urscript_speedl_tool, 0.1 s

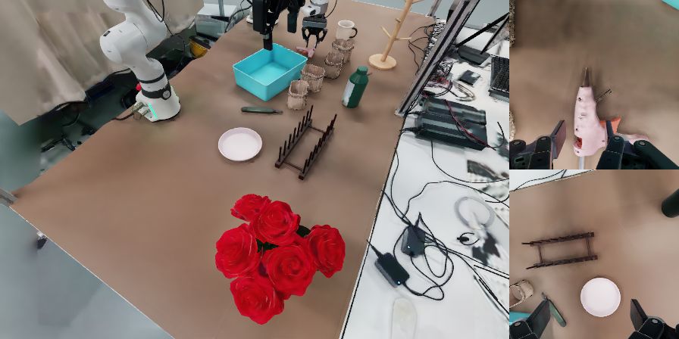R 55 276 564, 9 100 0, -64 5 -77, 88. L 316 710 1381, -1 100 0, -95 0 30, 46. Camera 776, -1 81 58, 100 2 0

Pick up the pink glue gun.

speedl(in_tool([0.000, 0.000, 0.000, 0.00, 0.00, 0.00]), a=5) # right
rq_move(0) # right
speedl(in_tool([0.026, 0.005, 0.064, 0.00, 0.00, 0.00]), a=5) # left
rq_move(121) # left
